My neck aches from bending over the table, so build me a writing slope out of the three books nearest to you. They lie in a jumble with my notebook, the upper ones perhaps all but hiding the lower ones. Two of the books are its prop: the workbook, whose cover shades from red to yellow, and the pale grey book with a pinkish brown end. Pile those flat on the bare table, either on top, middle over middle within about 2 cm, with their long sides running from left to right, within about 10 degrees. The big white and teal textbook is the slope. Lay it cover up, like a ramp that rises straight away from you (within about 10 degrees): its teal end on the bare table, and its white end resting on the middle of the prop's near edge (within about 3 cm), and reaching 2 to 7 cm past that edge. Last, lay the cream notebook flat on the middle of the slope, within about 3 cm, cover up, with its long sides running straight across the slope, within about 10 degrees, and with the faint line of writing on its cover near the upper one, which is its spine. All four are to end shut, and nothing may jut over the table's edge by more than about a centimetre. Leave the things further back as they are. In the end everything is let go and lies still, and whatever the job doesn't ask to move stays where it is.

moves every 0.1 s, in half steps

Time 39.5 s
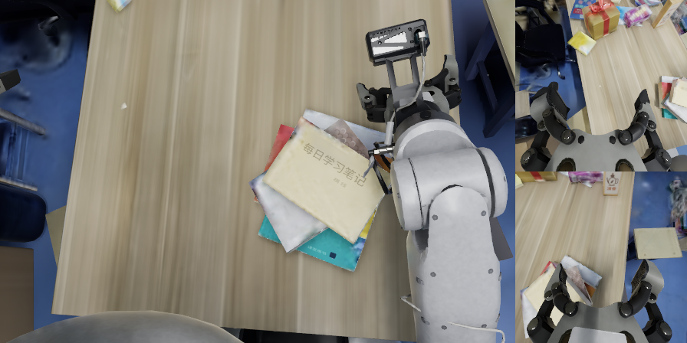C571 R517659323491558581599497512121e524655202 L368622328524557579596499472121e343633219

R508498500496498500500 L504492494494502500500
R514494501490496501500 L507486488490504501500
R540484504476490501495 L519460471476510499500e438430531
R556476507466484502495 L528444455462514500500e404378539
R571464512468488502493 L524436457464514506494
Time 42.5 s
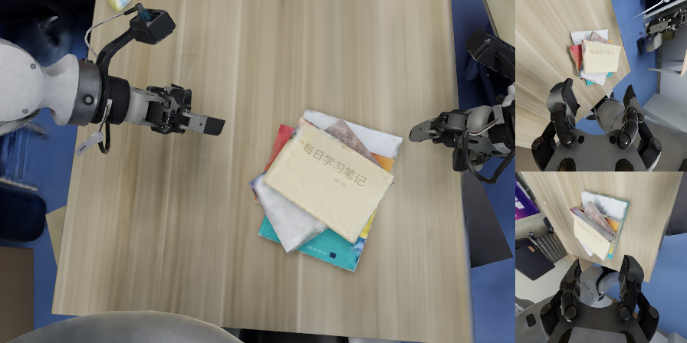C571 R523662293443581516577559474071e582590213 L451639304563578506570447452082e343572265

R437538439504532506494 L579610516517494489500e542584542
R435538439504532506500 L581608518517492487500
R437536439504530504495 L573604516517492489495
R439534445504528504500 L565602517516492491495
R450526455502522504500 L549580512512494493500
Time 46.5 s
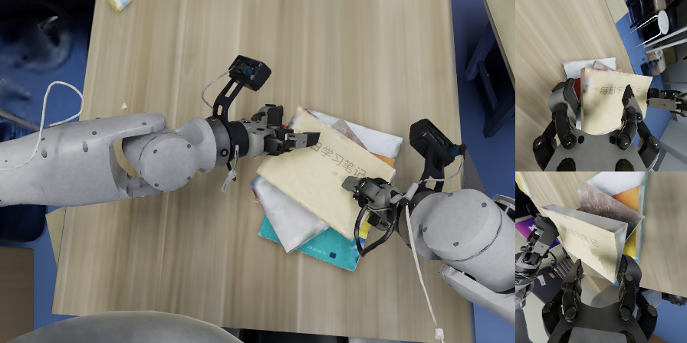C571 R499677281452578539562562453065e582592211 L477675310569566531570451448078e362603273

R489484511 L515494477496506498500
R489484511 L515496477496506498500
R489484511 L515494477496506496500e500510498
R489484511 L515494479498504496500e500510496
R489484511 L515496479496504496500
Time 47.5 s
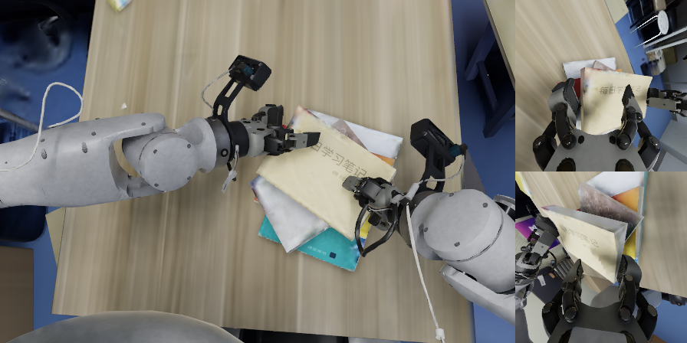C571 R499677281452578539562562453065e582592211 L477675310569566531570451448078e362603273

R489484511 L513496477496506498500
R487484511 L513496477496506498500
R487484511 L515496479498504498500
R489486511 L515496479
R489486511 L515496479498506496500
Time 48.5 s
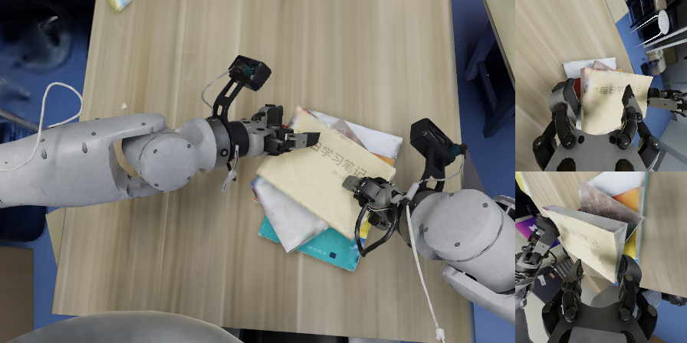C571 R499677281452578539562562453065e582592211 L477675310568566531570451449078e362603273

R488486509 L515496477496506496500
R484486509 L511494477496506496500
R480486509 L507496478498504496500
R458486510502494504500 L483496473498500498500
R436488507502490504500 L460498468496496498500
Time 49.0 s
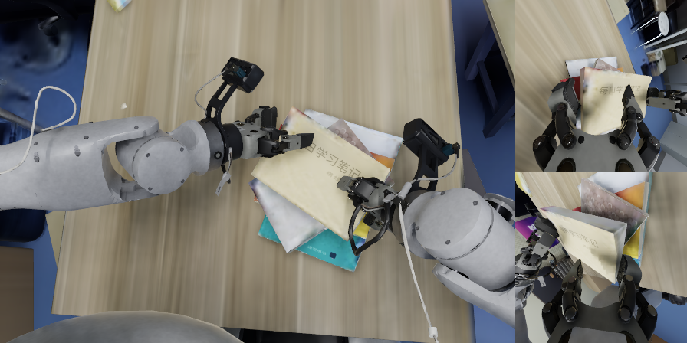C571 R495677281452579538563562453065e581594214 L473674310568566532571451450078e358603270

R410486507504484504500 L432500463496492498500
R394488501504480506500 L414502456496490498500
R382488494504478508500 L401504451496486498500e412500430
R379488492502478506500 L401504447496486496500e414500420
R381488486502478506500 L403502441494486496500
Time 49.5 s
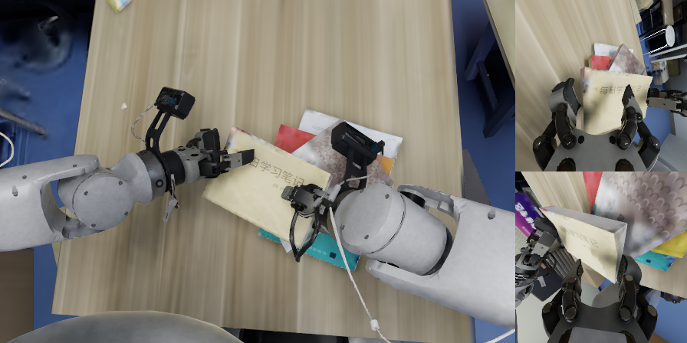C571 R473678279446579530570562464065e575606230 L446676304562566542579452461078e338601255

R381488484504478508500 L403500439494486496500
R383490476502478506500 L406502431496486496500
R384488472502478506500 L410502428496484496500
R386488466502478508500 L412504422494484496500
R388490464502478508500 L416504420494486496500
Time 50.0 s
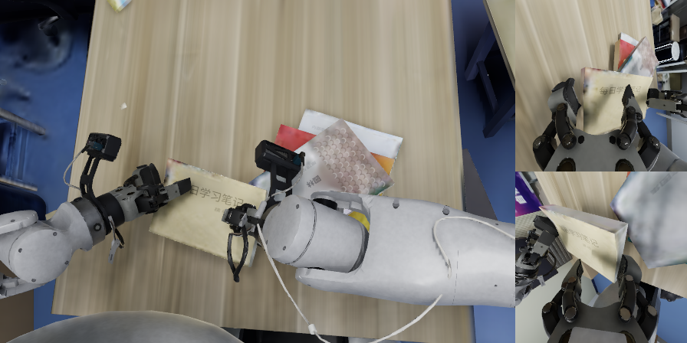C571 R448679271441578519575562477066e561618245 L417677291553567552584452476078e323592233

R394506459502480506500 L424518418494486496500
R400520457502482506500 L432530417496486496500
R407536451500482506500e426526544 L439548413494488494500
R411546450500482506500e426522542 L444558415494488494500
R416546454502482506500 L450560418494488494500
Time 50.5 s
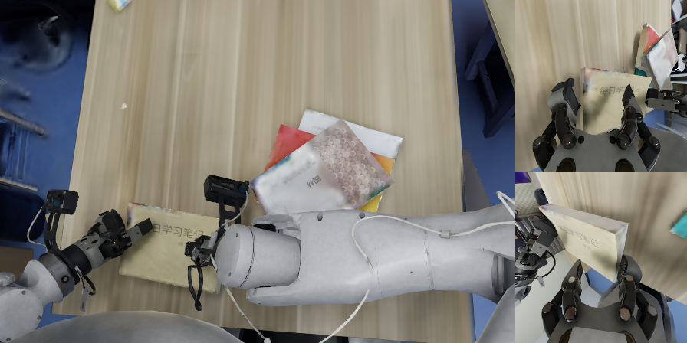C571 R428691260439578510577562488066e544626254 L395688275544567560587452489079e319586219

R420542454500484506500 L454558420494490496500
R434530461500488506500 L471546433496494496500
R449520473500490508500 L485536449496496494500
R465518486500494506500 L504530470498500494500
R478520495 L515530481498502494500
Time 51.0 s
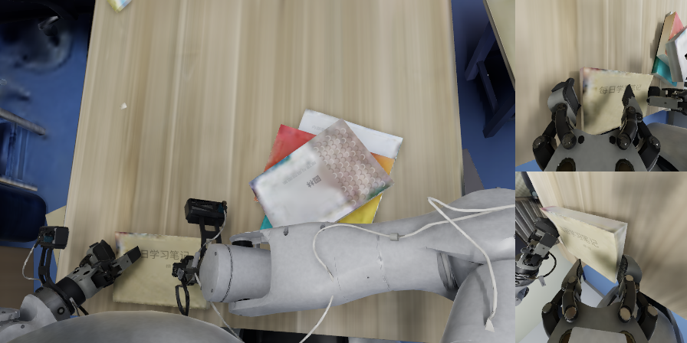C571 R419701253438578505578563494066e534631256 L385699264539568562588453495079e319588219

R484514499500500506500 L520522491498502494500e504526506
R484508499500500506500 L522516491498502494500e504522500
R490502499 L516510493498504494500
R494500498 L512504493498504494500
R506494500 L500496498
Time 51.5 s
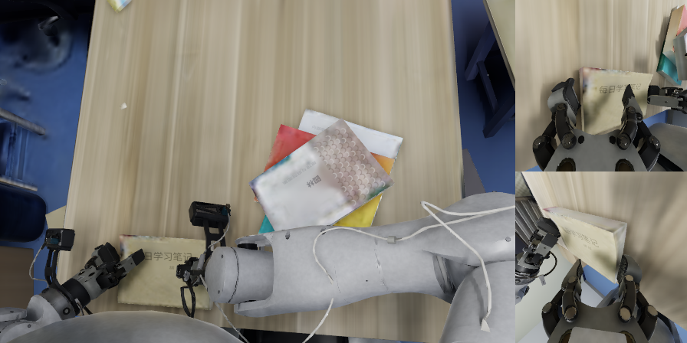C571 R419705252436577505577564494066e534632255 L385703263541568561587451495078e319591219

R520492501 L488492501
R520464501 L482468503
R518444503 L482444505
R504442506 L494442504
R500454508 L498454504
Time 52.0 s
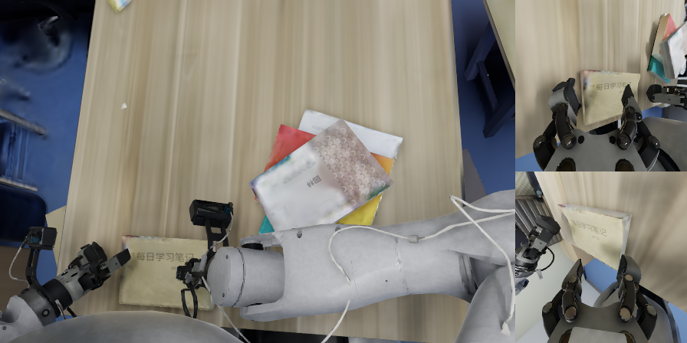C571 R423696251436576504576565494064e539629255 L383694263542568560587450495077e318583215

R500474506 L498476504
R498488506 L498492504
R500498506
R500498506
R500498506
R500498506
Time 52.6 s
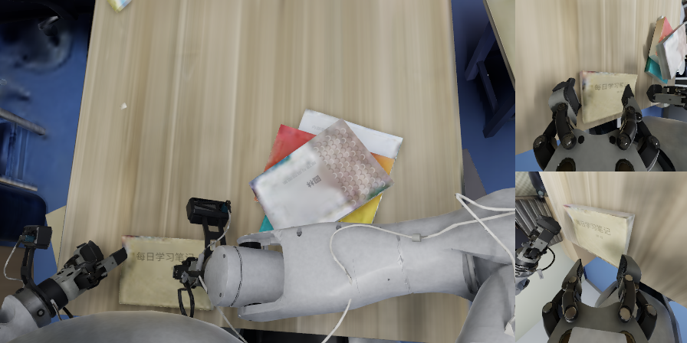C571 R422693252435576505576565495064e539628256 L382692263542568560587450495077e318580213

hold
hold
hold
R506500504 L504496502
R510498505502498500500 L506494506496498502500
R529488521506496498500 L525484521488494509500
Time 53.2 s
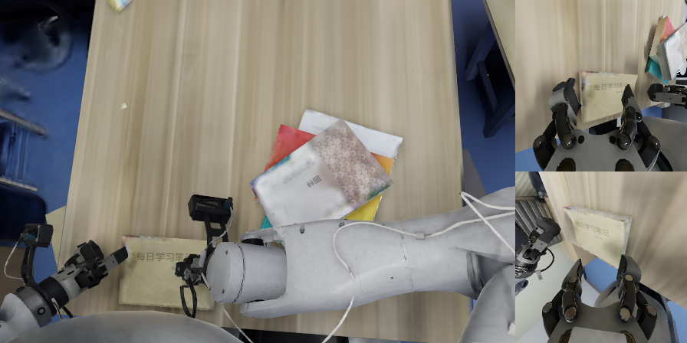C571 R424693253436576505576565496064e541626256 L383691264539571559588453498077e318580214

R548482532508494496500 L544472534481492513500
R565478549512494493500 L566458545478492509500
R573476554514494493500 L573456550479490511500
R579474560516492493500 L581456550480490509500
R581476560516492493500 L589456550482492507500
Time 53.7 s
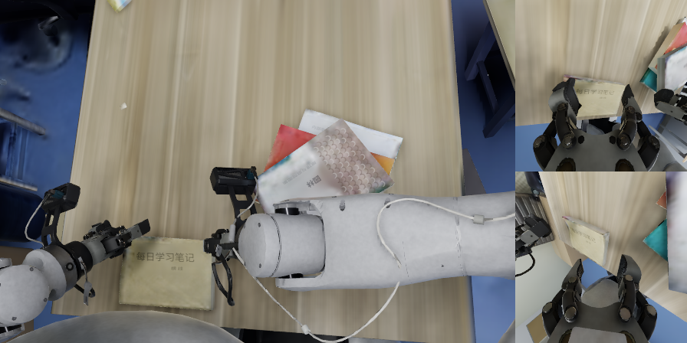C571 R441687265439579508579560508064e553613256 L397684273523587544593467517077e320587222

R579480560514494493500 L582464544486492505500
R575484556514494495500 L582470544490492503500
R565488551514494495504 L570482532490492503500
R558492543512496495500 L564484529494492500500
R560492547512494497500 L559490525496492502500
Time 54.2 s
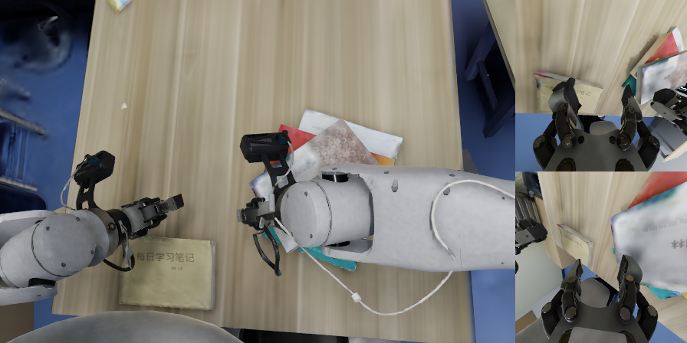C571 R457683278441579513580556520067e564601252 L415679281516592536592472529077e330598245

R571492552512494497500 L565490527498492502500
R586490568516494495500 L581494524500488496500
R594488575518494495500 L593494525502486494500
R600486581520494497506e536482450 L605500515505484490500e588534570
R602486583520492499506e532490450 L611502510511482485500e595528563
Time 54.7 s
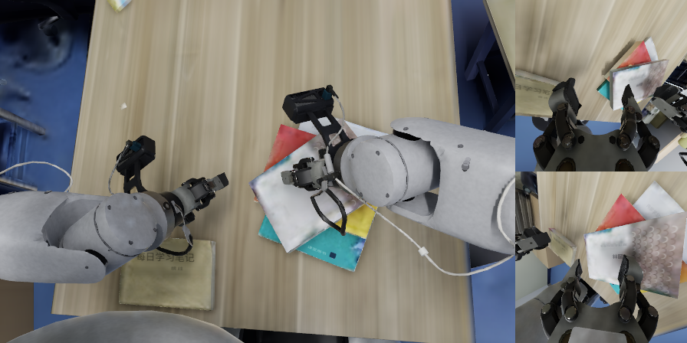C571 R478679295440578520579551535071e572594243 L437677287516590541584466541077e348606263

R596486579518494499505 L598506503515486485504
R590488572518494499500 L592510497517486485500
R565490555514496499500 L568514489513490487500
R550494542510498499500 L551512485509494490500e548526508
R525496521506496500500 L526510493506494496500e530508508
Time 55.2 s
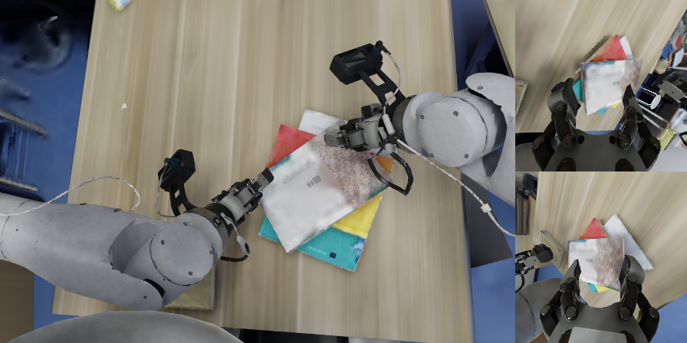C571 R495677309439575526576546545074e575593237 L455678287521582554575451545080e364615268

R515500511 L512506495
hold
hold
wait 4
R498514500 L502514500
R498528500 L502528500
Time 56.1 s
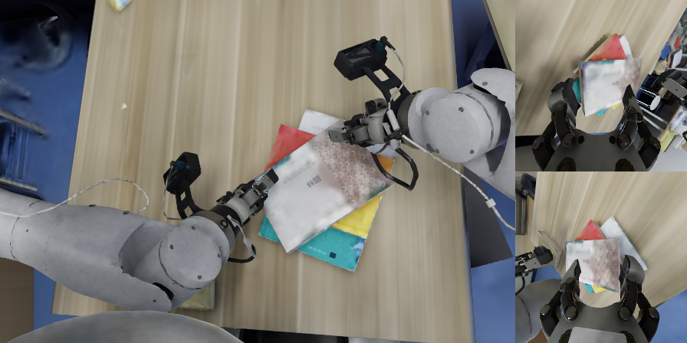C571 R496678310439575527576545546074e575593238 L457680287521581555575451545080e367616269

R496554494 L504550500
R493572490496500502500 L506564500
R489570485 L508562502
R489558487 L510550501
R489536487 L508530504
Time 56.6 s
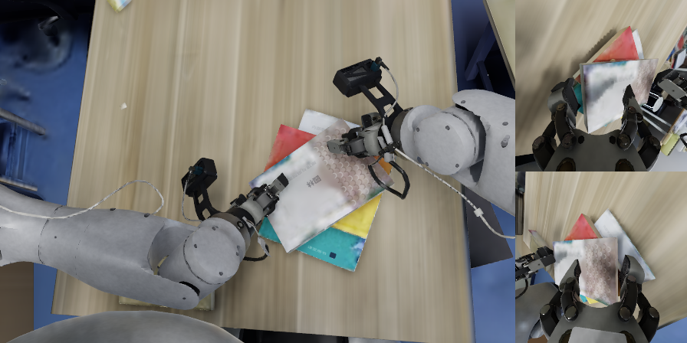C571 R494691309438574526576547546074e572598242 L459693288521581555575451545080e370620268

R491524488 L508518502
R490510491 L510506505
R487502489 L514498505
R483496487 L514492507
R479494485 L518490509
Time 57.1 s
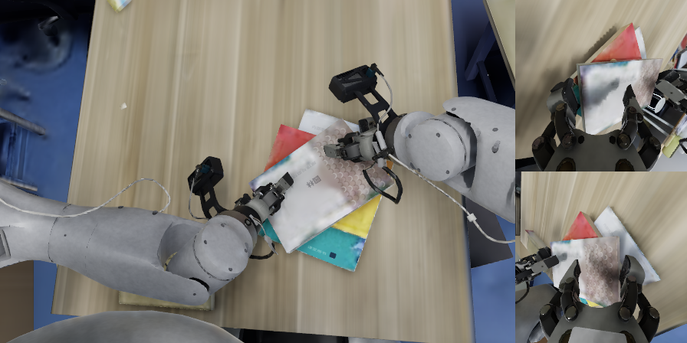C571 R493693308440575527577546545075e571598243 L460695289519582554575452545082e372620268

R481486485e503506490 L516478509
R481476483e507502488 L514468509
R481460483 L513448511e492496500
R481446483 L511434513e490492503
R479448487498496504500 L513438511502498494500
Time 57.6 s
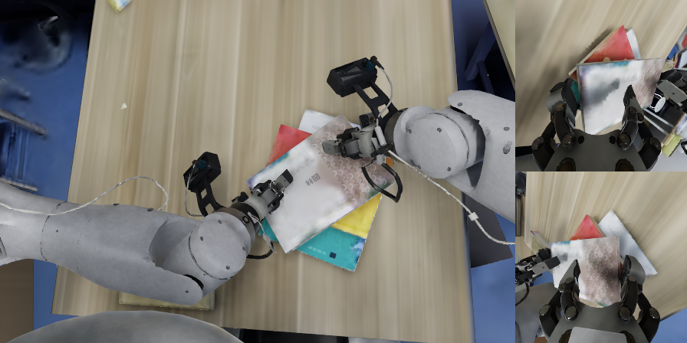C571 R493685308441576527578545544076e573597240 L461688288519583553576454546083e372620268

R479460487498496504500 L513450511504498494500
R479476485498496504500 L511466513504500494500
R479490483498496504500 L511478513
R479496483496496504500 L509484514
R479496483496494504500 L509484512
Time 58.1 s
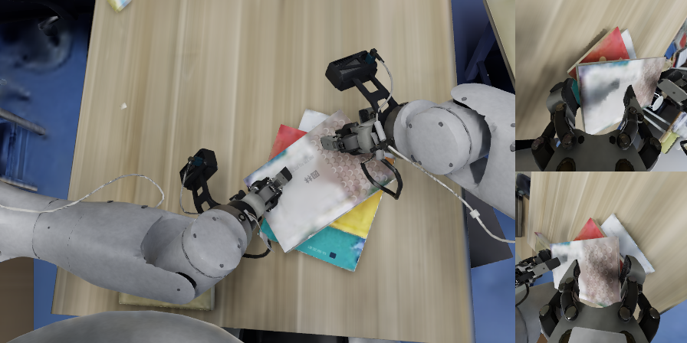C571 R493681308441576528578544544076e574595239 L461684288520583552575453546083e371619269

R479496483498494504500 L509484512
R479496483498496504500 L511484511506498498500
R479498483498496504500 L511484513506498498500
R479498483496496504500 L510486509
R479498481496494506500 L510486509
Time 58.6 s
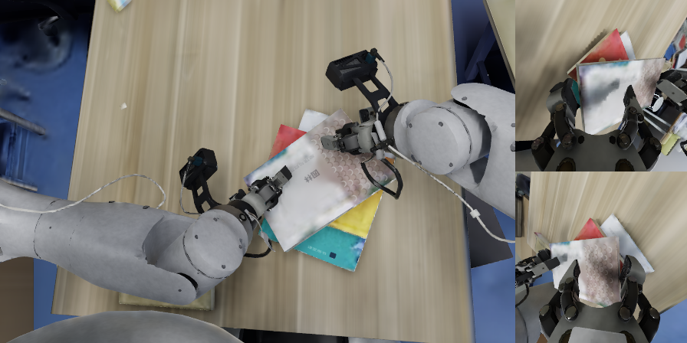C571 R493681309441576528578544544077e574595239 L461684289519582554576453546083e372619269

R479498481496494504500 L510486509
R479498481496496504500 L510486509
R479498483496496504500 L510486509
R479498483498496504500 L510486509
R479498483498496504500 L510486509
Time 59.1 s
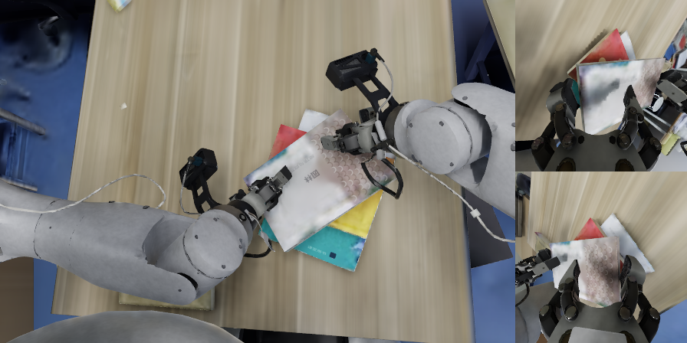C571 R493681309441576528578544544077e574595239 L461684289519582553576453546083e372619269

R479498483498496504500 L510486509
R479498481496494504500 L510486509
R479498481496494504500 L510486509
R477498483496496504500 L509486512
R475498487498496504500 L507486516502502496500
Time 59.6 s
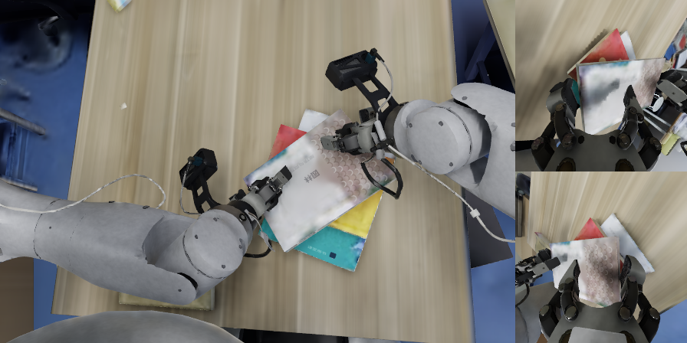C571 R493681309441576528578544544077e574595239 L461684289519583553576453546083e371618269

R468498498498500506500 L500486530502506496500
R464498508498504506500 L492484546506506496500
R457500518496506504500 L481484565506508498500
R449502525496508506500 L474486573506514498500
R443502529498510506500 L468484582506514498500
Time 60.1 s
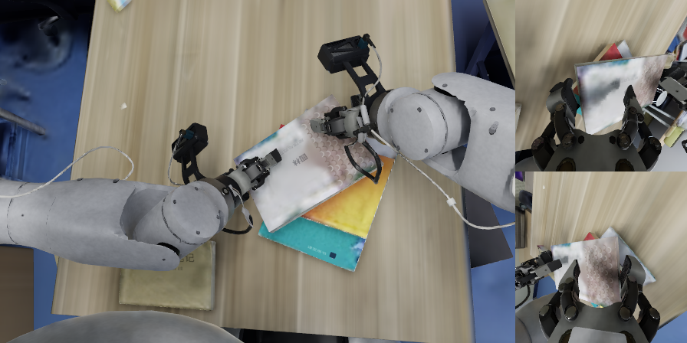C571 R488681317444575534582545536077e571597244 L455685299525583550580453538083e363611270

R443504527496510506500 L470484580506512498500e467442512
R443502527496508506500 L472482580506512498500e475442511
R443502529496508506500 L474482579506514498500
R443502529498508506500 L474482577506514498500
R443502529498510506500e465530528 L474484577506514498500
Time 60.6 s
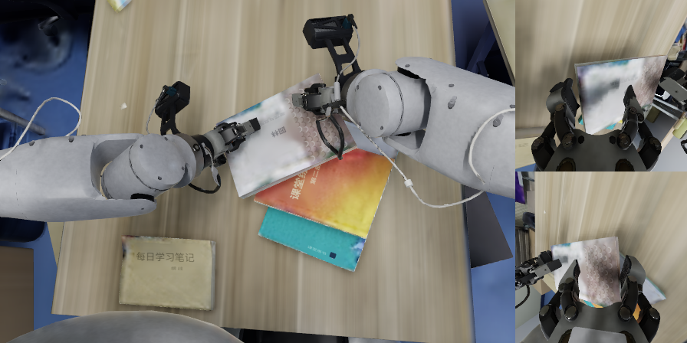C571 R481683328448575541585546525077e563601253 L446686315530584546585454527083e356599272

R442502531498510506500e463532528 L474484577506514498500
R440502531498510508500 L474484579506514498500
R438500535496512506500 L472484582504516498500
R434500537496512506500 L472484582504518498500
R430498542500512506500 L470486586506518498500
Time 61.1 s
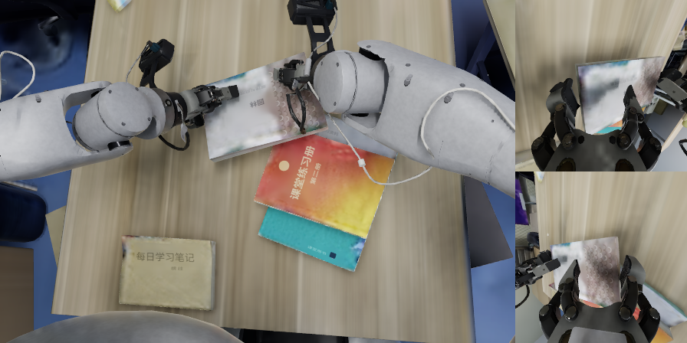C571 R473684341454574549588547511077e553606260 L436686334536584541588455515083e356591273

R430502544500514506500 L472490586504520498500e512496507
R432510542498512508500 L474498581502520500500e520508509
R434516539498512508500 L478506575502516498500
R442530531498510506500 L487522561502514498500
R443540525498508506500 L490536549502514498500
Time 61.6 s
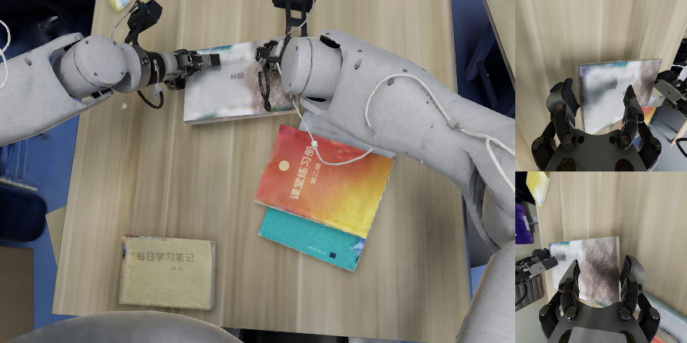C571 R464690353460574555588548499077e539612266 L426689353541583537590456501083e362593275

R449542519498506506500e438542505 L496542534500512498500
R451538515500504506500e440540501 L498542530498510498500
R454530508498504506500 L503532522498510498500
R458522504 L507524516500508498500
R466518502500500504500 L510522509
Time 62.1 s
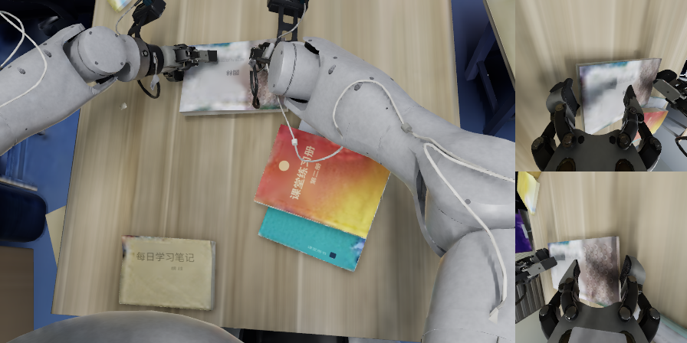C571 R460699358463574557587549493077e527619267 L422698360543584534590456495083e372602277

R472522497 L514526501
R474524493 L518528495
R478524493 L518528493
R480516491 L516520493
R482510491 L514512493
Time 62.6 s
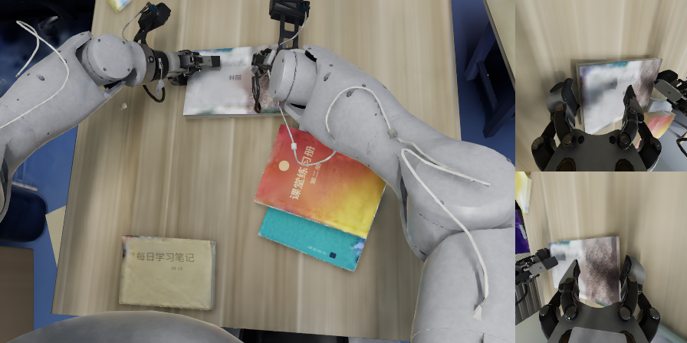C571 R459705358463574557587549493077e524621267 L421705361543584534590456495083e377607276

R494504492 L502504496
R508502494 L492502496
R514482493 L486482499
R520466495 L478464501
R514458501 L486454505
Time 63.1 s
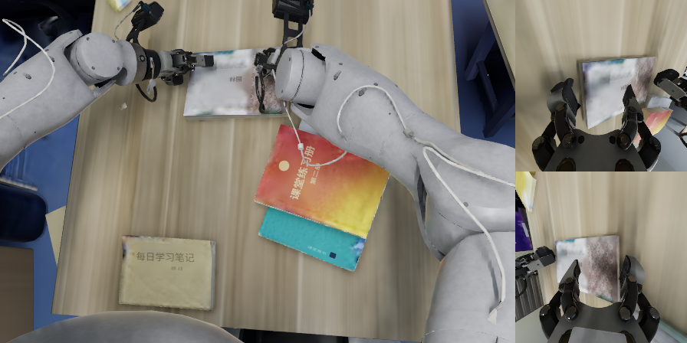C571 R461701357462573556586550494075e528620266 L419701360544583533589455494081e373605276

R506462502e526494495 L496460504
R500478498e514502495 L502478500e480492497
R500494498 L498492500e488504495
R502506496
R502504496 L500504496
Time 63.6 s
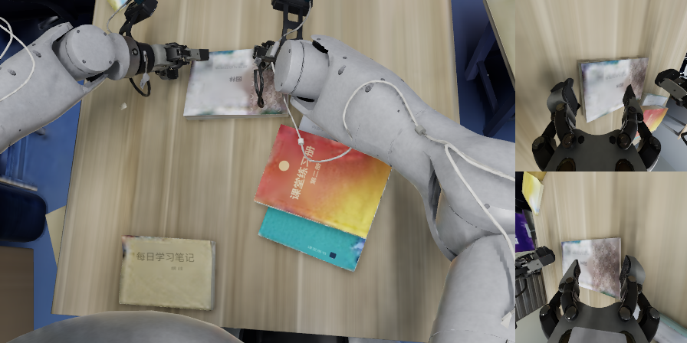C571 R461697357461573557586550494075e531619266 L418697361545583534589455494081e369602276

R502504496
R502504496
hold
hold
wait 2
R504500496 L502498498
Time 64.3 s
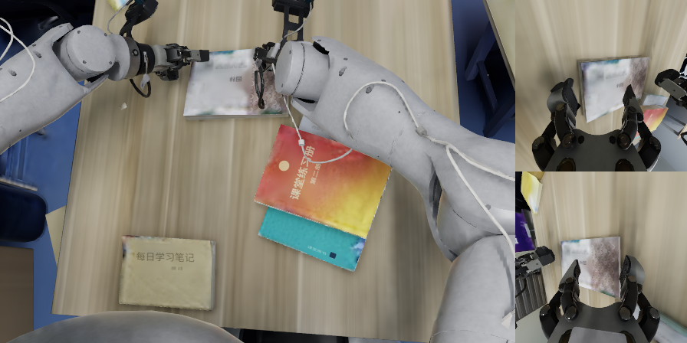C571 R462697357461573556586550494075e532620265 L418697360544583533589455494081e368602276

R506498492502502500500 L506496494
R524492469504506500500 L523488475506502498500
R539486444504510502500 L538482460512502497500
R560484419506514502500 L555478435514506495500
R571482402508516500500 L566474423514506495500
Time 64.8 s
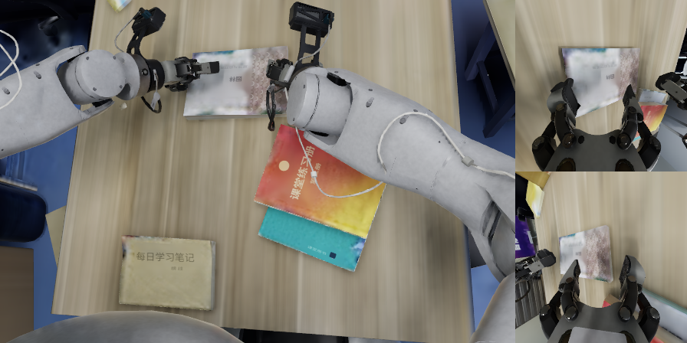C571 R471693345467569564586550489075e546621256 L426694351546579540588454490081e360599273

R577482390506518500500 L570474414514506495500
R578482388506518500500 L572472414516508493500e461506476
R578482388506518498500e575506398 L572474412516506491500e469516476
R578486388506518498500e567500394 L574478412514504491500
R576488386508518500500 L576482410514506491500
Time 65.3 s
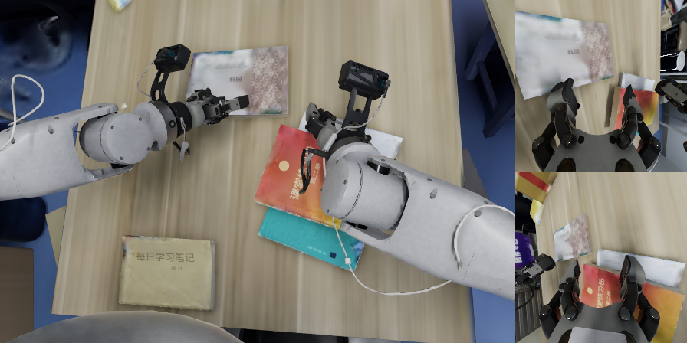C571 R490687318480564575584551479075e566622233 L444687330551570549585452479081e352600268

R578492384506518498500 L574480412516508491500
R571494390504518498500 L568486416514506491495
R565492399504516498500 L566488421512506491495e507542488
R550496419502512498500 L553492435508504494500e507538488
R539500436500508498500 L540492452504502494500
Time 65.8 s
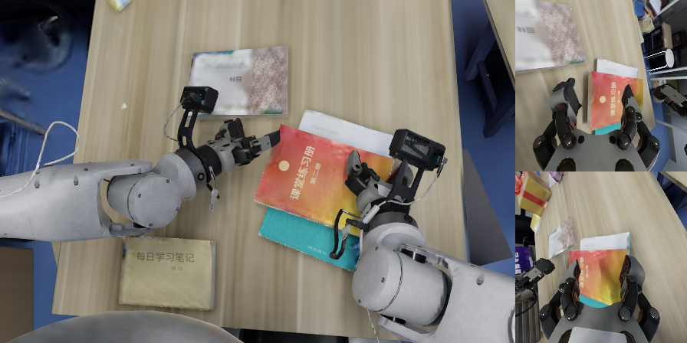C571 R506684295492559580581551471075e576614216 L458684312557561555582450470077e353608266

R522502461 L523494475
R511504479500502498500 L513496485
R504500494 L506496496
R498502496 L504498498
R498502498
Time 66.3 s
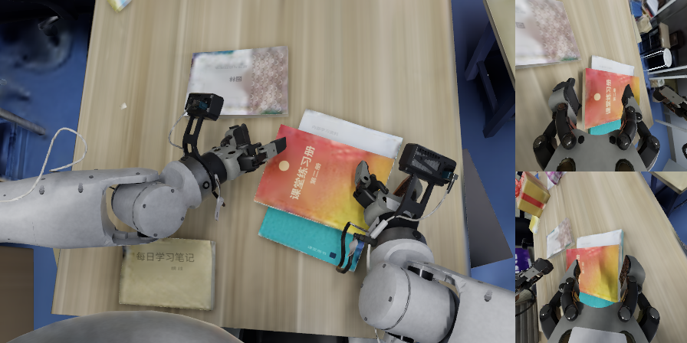C571 R508684292494559581581550470075e577612214 L461683310558560555581450470077e354609266

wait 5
R498512500 L502512498502500500500
R498524500 L504524498
R496542502 L506548494
R494556504 L508560496
R490556503 L508560492
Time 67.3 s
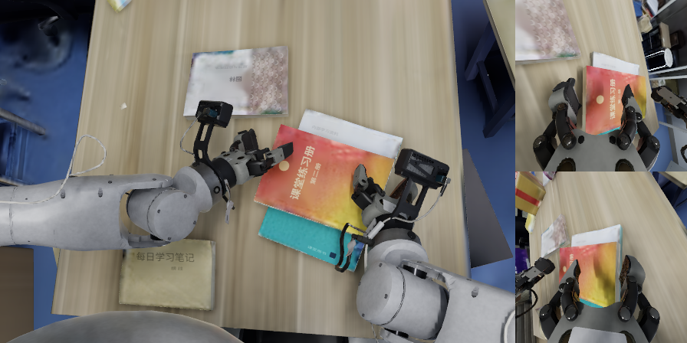C571 R507693292494559581581550470075e575617215 L463692310558559556581449469077e358614266

R488550501 L510554492
R488534503 L510536493
R490520505 L508522494e507520490
R488506507 L510506495e506516492
R484498507 L514500493
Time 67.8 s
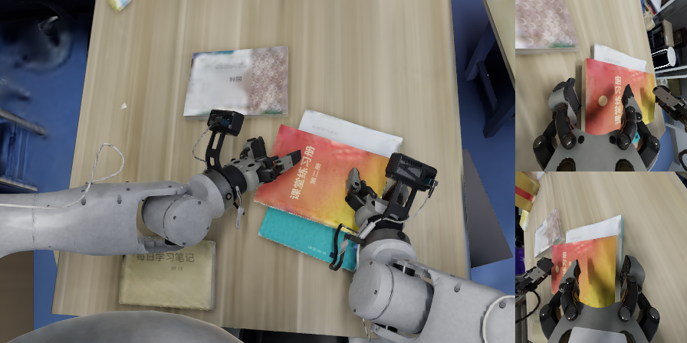C571 R504699293494559580581549469075e571622217 L465699309558560556581450469077e361619264

R484494507 L516494493
R478490509 L522490491
R480480509 L521482489
R480472509502498506500 L521472487
R482448509504498506500 L521450489500504494500
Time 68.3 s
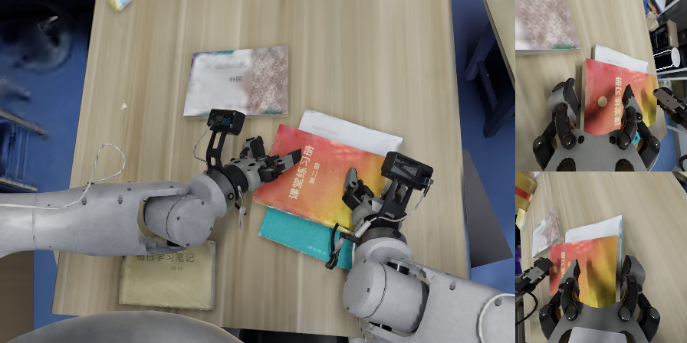C571 R504698293496561579582547468076e571622217 L465697309555561557583452471078e361618265

R483432511504498506500 L522432491500504494500
R483436511504500506500 L524438491500504494500
R485446511504500506500 L523450489500506494500
R484464509504498506500 L521468485500506494500
R485474511504498506500 L521480487500504494500e498506496
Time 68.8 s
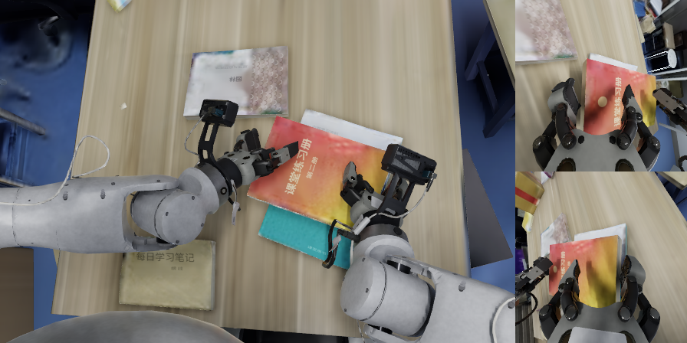C571 R504689293496560580582547468077e573619217 L465688309555560557583452470078e359614266

R484482509504498506500 L521486485500504494500e502508496
R482484507504498506500 L521488485498504494500
R482484507504498506500 L521488485498506494500
R482484507504498506500 L521488485498506494500
R482484507504498506500 L521488485500504494500
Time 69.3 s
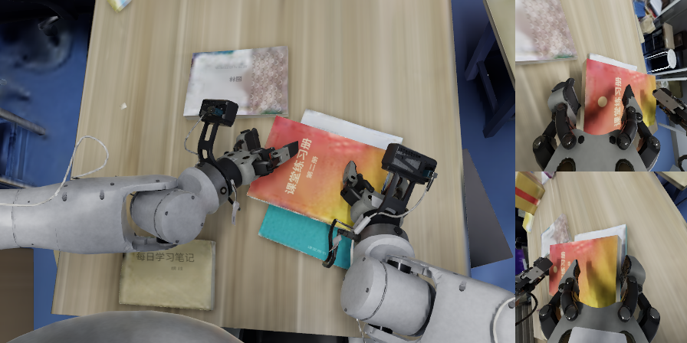C571 R504689293496560580582548468077e573619217 L465688309555560557583452471078e358615265

R482484507502498506500 L521488485500504494500
R484486507502498506500 L521490485498506496500
R484484507502498506500 L521490485498506496500
R484484507504498506500 L521488485500504494500
R484484509504498506500 L521488485500504494500
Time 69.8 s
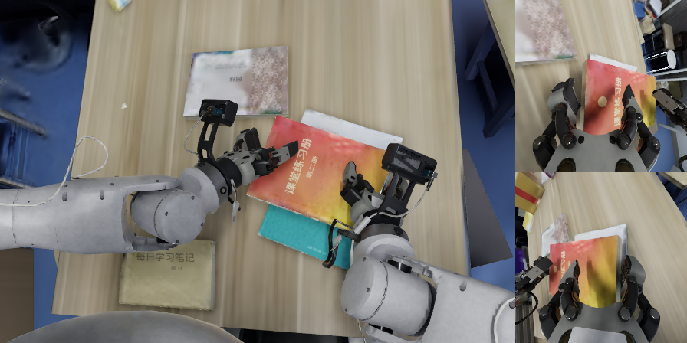C571 R504689293496560580582548468077e573619217 L465688309555560557583452471078e358615265

R484484507504498506500 L521490485500506496500
R484484507504498506500 L521490485498506496500
R484486507 L521490485498504496500
R484486507 L521488485500504494500
R484486507 L523488485500506494500
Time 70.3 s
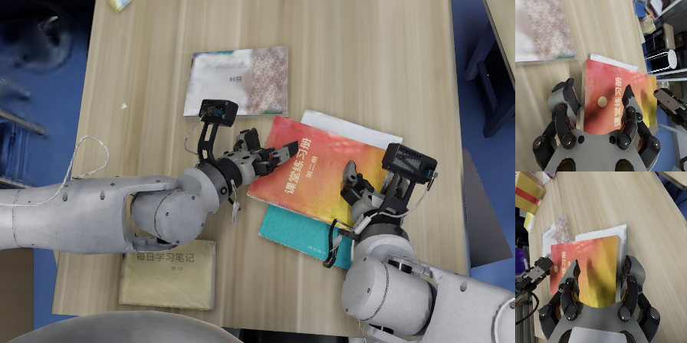C571 R504689293495560580582548469077e573618217 L465688309555560558583452471079e358615265

R484486507 L523488485498506494500
R484486507 L521488485498506494500
R484486507 L521488485500504494500
R484486507 L521488485500504494500
R484486507 L521488485498506494500
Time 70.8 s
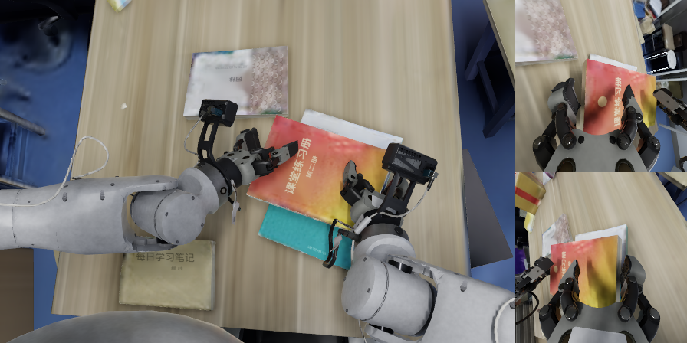C571 R504689293495560580582548469077e573618217 L465688309555560557583452471079e358615265

R484486507 L521488485498506496500
R484486507 L523488485500504494500
R484486507 L523488485500504494500
R484486507 L521490483498506494500
R482486509 L519490487498506496500
